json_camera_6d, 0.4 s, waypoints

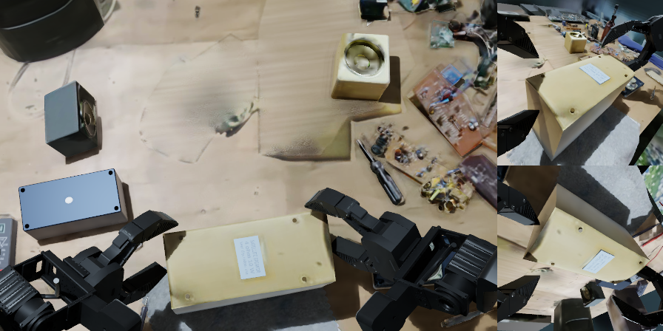R 111 87 921, -59 -17 79, -45 -75 -49, 88. L -123 118 908, 58 -28 77, -24 84 49, 88. Camera 1054, 0 -28 -96
{"right": {"position": [0.111, 0.087, 0.921], "rotation": [-0.674, 0.643, -0.363, -0.446, -0.747, -0.493], "gripper": 0.088}, "left": {"position": [-0.123, 0.118, 0.908], "rotation": [0.778, 0.467, -0.419, -0.242, 0.840, 0.486], "gripper": 0.088}}

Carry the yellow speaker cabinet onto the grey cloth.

{"right": {"position": [0.130, 0.086, 0.915], "rotation": [-0.656, 0.650, -0.383, -0.439, -0.742, -0.506], "gripper": 0.084}, "left": {"position": [-0.143, 0.126, 0.905], "rotation": [0.772, 0.468, -0.431, -0.242, 0.843, 0.481], "gripper": 0.085}}
